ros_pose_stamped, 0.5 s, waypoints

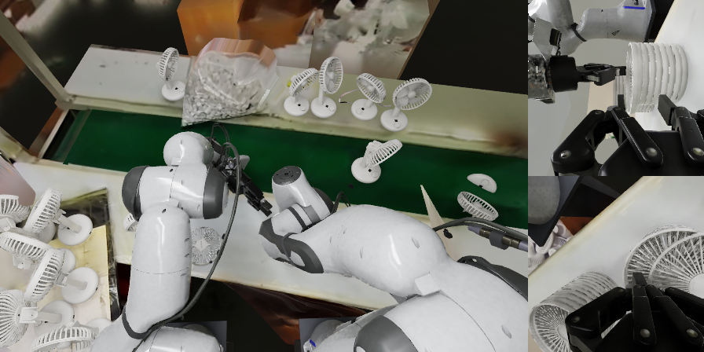R 273 -141 107, -25 -23 -94, 70 63 -34, 0. L 406 -26 93, -74 -68 0, 0 0 -100, 50. Camera 26 -1 1052, 47 -1 -88, -3 -100 0
right_pose: {position: {x: 0.2727, y: -0.1412, z: 0.1074}, orientation: {x: -0.399, y: -0.901, z: 0.157, w: 0.069}}
right_gripper: {position: 0.0000}
left_pose: {position: {x: 0.4061, y: -0.0259, z: 0.0931}, orientation: {x: -0.282, y: -0.648, z: 0.647, w: 0.286}}
left_gripper: {position: 0.0497}

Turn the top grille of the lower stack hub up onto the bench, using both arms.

right_pose: {position: {x: 0.2649, y: -0.1490, z: 0.1662}, orientation: {x: -0.399, y: -0.901, z: 0.156, w: 0.069}}
left_pose: {position: {x: 0.3690, y: -0.0532, z: 0.0949}, orientation: {x: -0.286, y: -0.648, z: 0.646, w: 0.283}}
left_gripper: {position: 0.0358}
